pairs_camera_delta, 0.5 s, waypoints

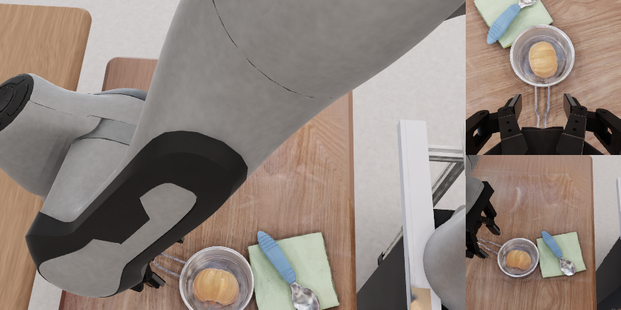R -90 133 756, 34 54 77, -36 83 -42, 54. Camera 792, 0 -45 -89

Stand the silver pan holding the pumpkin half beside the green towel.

position x=+3 y=-28 z=-56 rotation rx=+0.7 ry=-0.8 rz=+0.9 grip=+31
